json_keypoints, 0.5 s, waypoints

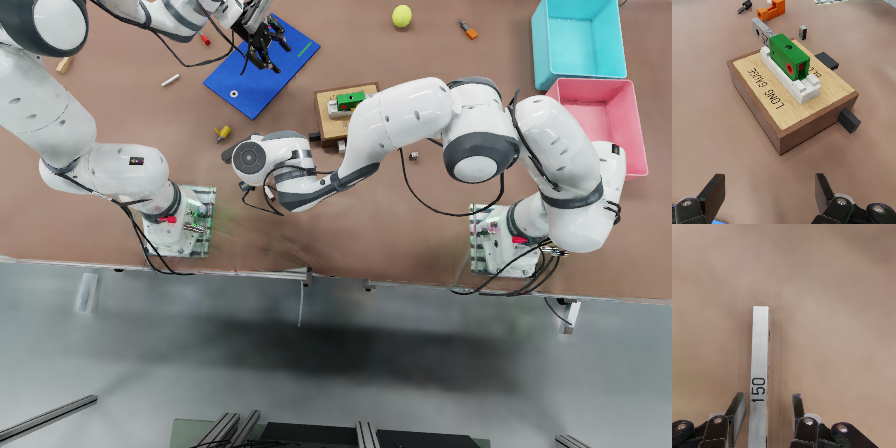R 103 250 48, 21 14 -97, 61 -79 2, 39. L 439 204 161, -21 -65 -73, -95 31 0, 73. Camera -246 9 1035, 22 1 -98, 6 -100 0
{"right": {"points": [77.8, 232.7, 164.1, 84.7, 272.8, 47.4, 120.6, 226.3, 48.3]}, "left": {"points": [465.0, 282.3, 248.6, 395.2, 218.6, 161.2, 483.8, 189.5, 161.3]}}

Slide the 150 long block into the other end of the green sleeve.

{"right": {"points": [80.9, 246.6, 142.7, 88.0, 289.0, 26.9, 123.7, 242.9, 26.9]}, "left": {"points": [464.8, 282.4, 248.5, 394.7, 218.8, 161.1, 484.0, 189.4, 161.4]}}
